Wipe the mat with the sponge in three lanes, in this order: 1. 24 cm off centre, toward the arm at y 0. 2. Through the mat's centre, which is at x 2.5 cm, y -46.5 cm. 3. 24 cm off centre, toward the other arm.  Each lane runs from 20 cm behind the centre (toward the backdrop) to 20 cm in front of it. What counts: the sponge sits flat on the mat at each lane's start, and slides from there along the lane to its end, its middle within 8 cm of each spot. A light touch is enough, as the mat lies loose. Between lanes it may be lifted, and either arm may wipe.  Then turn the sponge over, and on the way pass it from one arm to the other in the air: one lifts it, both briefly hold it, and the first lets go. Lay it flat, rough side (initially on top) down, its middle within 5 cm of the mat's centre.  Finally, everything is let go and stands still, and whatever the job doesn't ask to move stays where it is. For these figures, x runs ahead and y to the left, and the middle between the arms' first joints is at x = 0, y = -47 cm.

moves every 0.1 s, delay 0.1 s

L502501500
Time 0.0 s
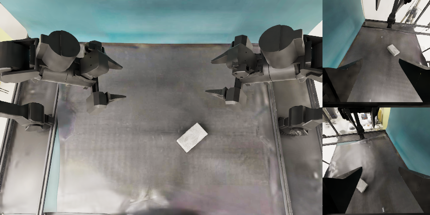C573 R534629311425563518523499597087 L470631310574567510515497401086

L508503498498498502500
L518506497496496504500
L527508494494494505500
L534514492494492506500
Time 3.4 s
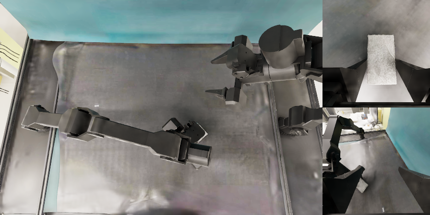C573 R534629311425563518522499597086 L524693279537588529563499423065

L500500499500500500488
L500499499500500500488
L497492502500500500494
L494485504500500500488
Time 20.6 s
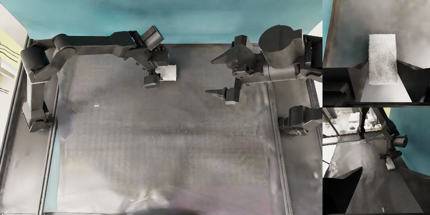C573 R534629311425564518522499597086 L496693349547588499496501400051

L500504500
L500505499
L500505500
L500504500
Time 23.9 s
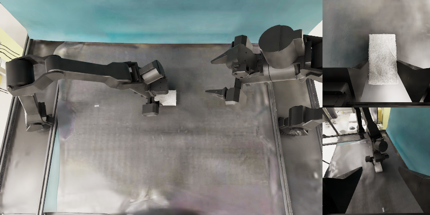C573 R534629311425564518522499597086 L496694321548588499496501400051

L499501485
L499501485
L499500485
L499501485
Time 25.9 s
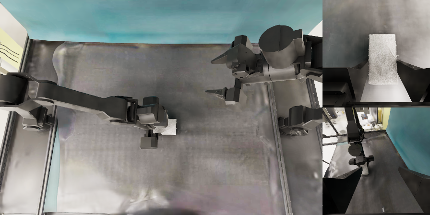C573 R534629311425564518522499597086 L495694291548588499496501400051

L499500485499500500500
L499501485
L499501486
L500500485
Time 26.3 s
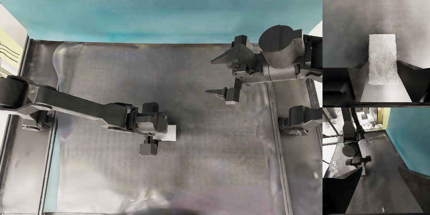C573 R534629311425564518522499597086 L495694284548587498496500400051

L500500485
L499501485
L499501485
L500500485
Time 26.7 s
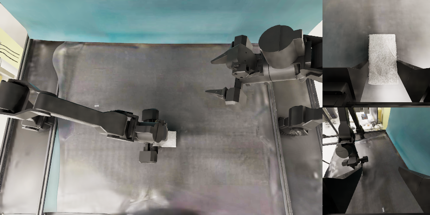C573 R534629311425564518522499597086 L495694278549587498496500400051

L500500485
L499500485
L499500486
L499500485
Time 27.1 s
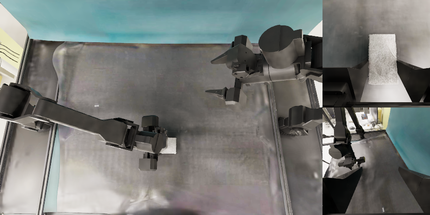C573 R534629311425564518522499597086 L495694273549587498496501400051

L500500485
L500501485
L499501485499500501500
L499500486
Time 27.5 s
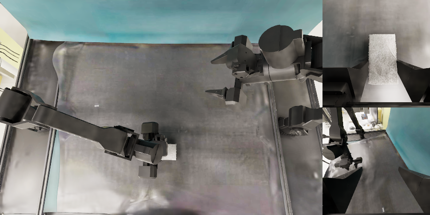C573 R534629311425564518522499597086 L495694267548587498496501400051

L499500486
L499501485
L499501485
L500500485
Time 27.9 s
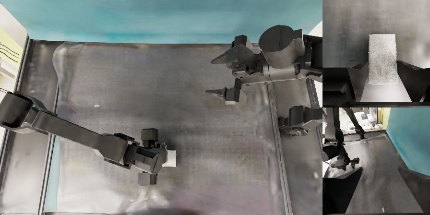C573 R534629311425564518522499597086 L495694261548588498496500400051

L500500485
L499501486
L499501486
L499500485
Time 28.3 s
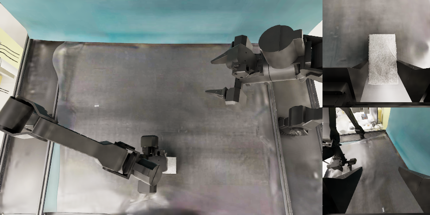C573 R534629311425564518522499597086 L494694256548588498496500400051

L499501485
L500500485
L500500492499500500535
L500500497499500500535
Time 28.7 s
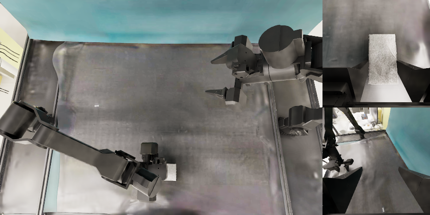C573 R534629311425564518522499597086 L494694250548588498495500400062

L500500501500500500523
L500498501
L500485500500500496500
L500473500500499493500
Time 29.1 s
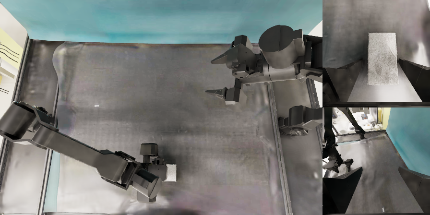C573 R534629311425564518522499597086 L494693250549587498496500400086

L499465512500499486500
L496465525500500481500
L493470535500500479500
L493471537500500479500
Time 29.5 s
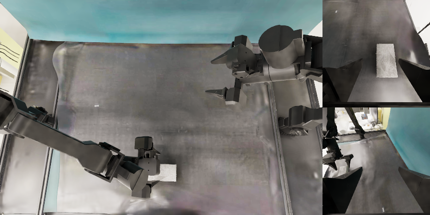C573 R534629311425564518522499597086 L492679260570571497496500400086

L492474538500499479500
L492475538500499479500
L491475538500500479500
L491475538500500479500
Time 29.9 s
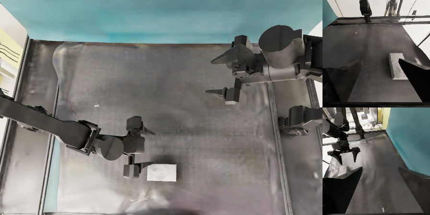C573 R534629311425564518522499597086 L490670273586551498497501400086

L491475538500500479500
L491476538500500479500
L491475536500500478500
L491477534500500478500
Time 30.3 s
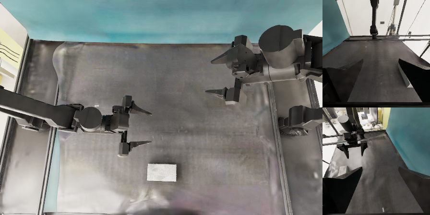C573 R534629311425564518522499597086 L486660290598520497497501400086

L493480529500500480500
L494483525500500483500
L495488518500500486500
L496491514500500488500
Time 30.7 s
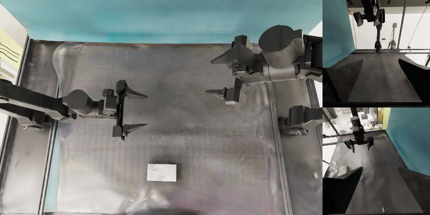C573 R534629311425564518522499597086 L485655299600499498498501400086

L498496506500501494500
L499498502
hold
hold
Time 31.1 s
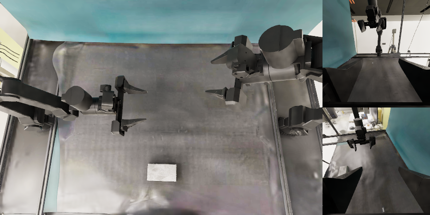C573 R533629311425564518522499597086 L484654300600493497497501400086

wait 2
R498501499
R492503495499499498500
R483507489497498495500
R475511483496497493500
R468516477495496491500
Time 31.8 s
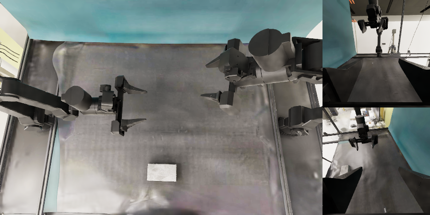C573 R526632306429570512519502598086 L484654300600493497497501400086

R464521470495495489500
R461527463495495488500
R461533457495495487500
R462538451496495486500
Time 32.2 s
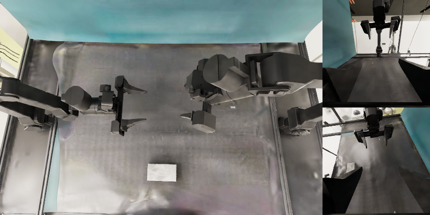C573 R513642293440580503513505599086 L484654300600493497497501400086

R465543447498495485500
R471547445499495485500
R477549445500495486500
R483550446500496487500
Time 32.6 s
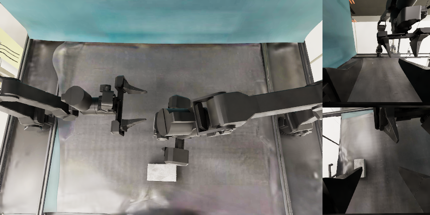C573 R501661272458591498507505600086 L484654300600493497497501400086

R489548450501496489500
R495543455502497490500
R498536464502497492500
R500527473502498494500
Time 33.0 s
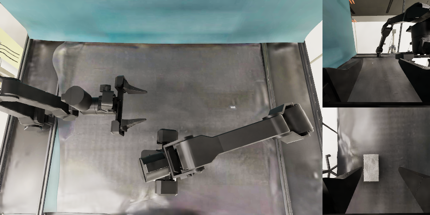C573 R499680252473596499502502600086 L484654300600493497497501400086

R500517485501499497500
R500506494
hold
hold
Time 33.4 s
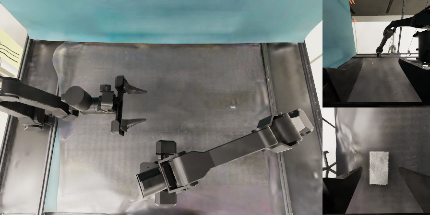C573 R499683250475597499501501600086 L484654300600493497497501400086

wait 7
R498505499
R495510499
R494514499
R494514500
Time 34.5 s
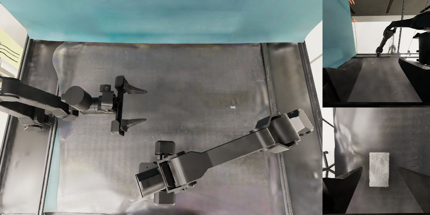C573 R497686250475597499502501600086 L484654300600493497497501400086

R494514500
R495515500
R495515499500499500494
R495514499500499500494
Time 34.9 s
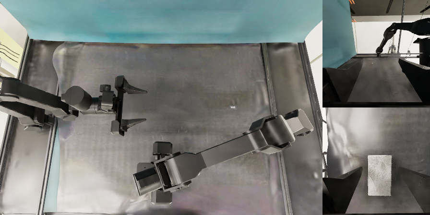C573 R495691250474597499502501600082 L484654300600493497497501400086

R497510500500500500488
R499507500501500499488
R499503500500500499488
R500500500500500500488
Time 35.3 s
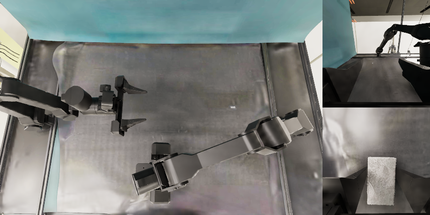C573 R494694250475597500501501600065 L484654300600493497497501400086

R500500500500500500488
R500499500500500500488
R503492501500500500488
R507486502500500500488
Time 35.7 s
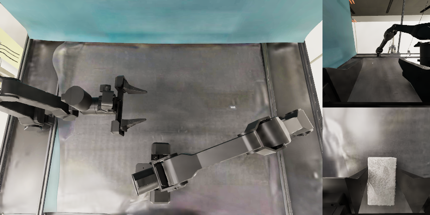C573 R495693250475597500501501600051 L484654300600493497497501400086

R520479507500499500488
R531477512500500500494
R537477515500500500494
R537477515500500500494
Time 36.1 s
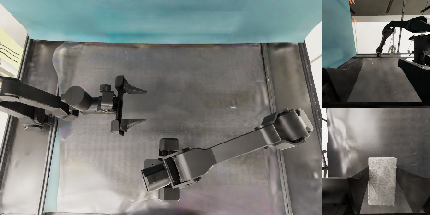C573 R505684254475597500501501600050 L484654300600493497497501400086

R537477515500500500504
R537477514
R523486508
R508496503
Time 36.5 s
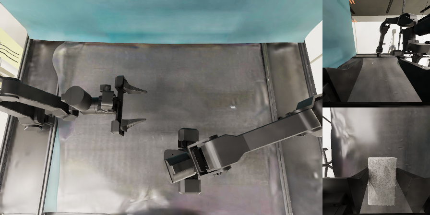C573 R518675259474597500502501600050 L484654300600493497497501400086

hold
hold
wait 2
R500501504
R498502515
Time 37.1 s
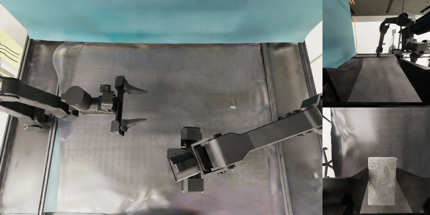C573 R518676259475597500502501600050 L484654300600493497497501400086

R497505532501500499500
R497508549
R500510562501500498500
R505512572501500498500
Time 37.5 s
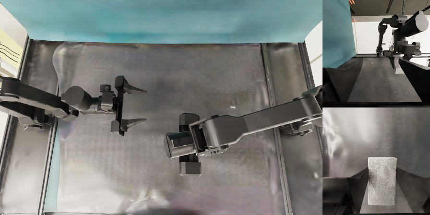C573 R517679277476597500502500600050 L484654300600493497497501400086

R511514579501500498500
R520515582
R528516581501500498500
R535516578
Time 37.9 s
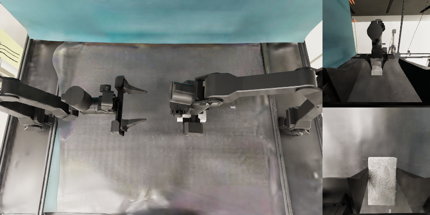C573 R525684309479598500502500600050 L484654300600493497497501400086

R541514572
R546514564
R547513556500500502500
R545512546
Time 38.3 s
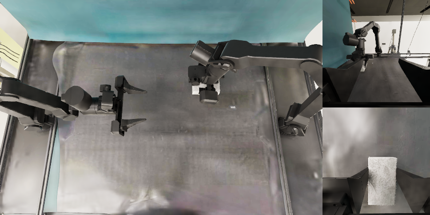C573 R543690335478598499502501600050 L484654300600493497497501400086

R542510536501500502500
R535508526
R526506519
R516504510501500501500
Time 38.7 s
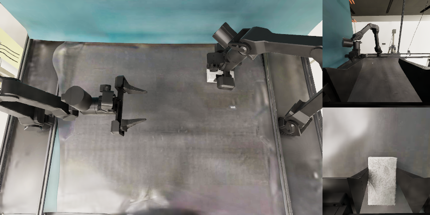C573 R557693346476597499502501600050 L484654300600493497497501400086

R507501504
hold
hold
hold
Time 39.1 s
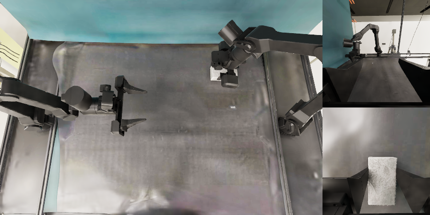C573 R558693347474597500502500600050 L484654300600493497497501400086

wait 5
R499502500
R500504500
R500504500
R501505500
R500505500
R501504500
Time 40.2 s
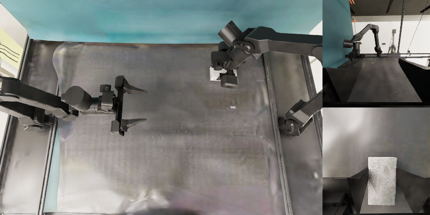C573 R558695347474597500502500600050 L484654300600493497497501400086

R500504499
R500504499
R500500500
R500500500
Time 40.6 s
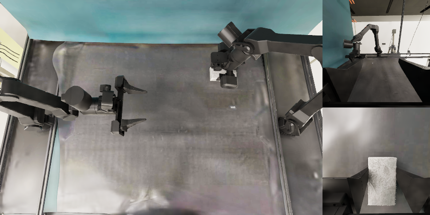C573 R558695347474597501502500600050 L484654300600493497497501400086

hold
hold
hold
R501500496
R501500493
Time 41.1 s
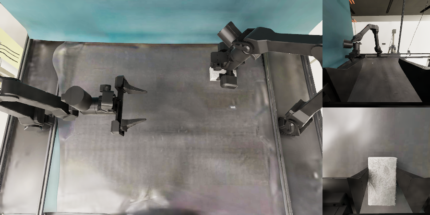C573 R558695347474597500502500600050 L484654300600493497497501400086

R501500489
R501501486
R501501484
R501501485
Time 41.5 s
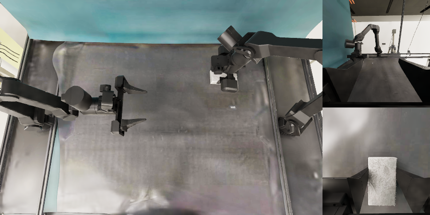C573 R558695342474597500502500600050 L484654300600493497497501400086

R500501485
R500501485
R500500485
R501500485
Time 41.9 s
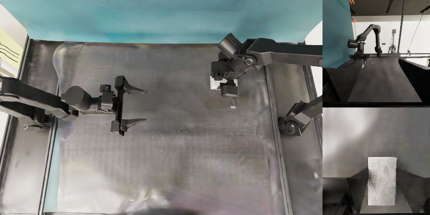C573 R558695336474597501502500600050 L484654300600493497497501400086

R500500485
R500501485
R500501484
R501500485
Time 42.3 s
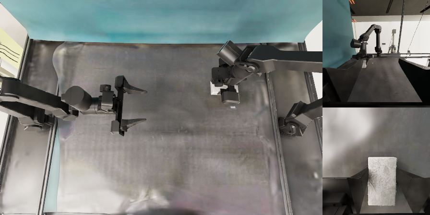C573 R558695330475597501502500600050 L484654300600493497497501400086

R501501485
R500501485499500500500
R500500485
R500500485
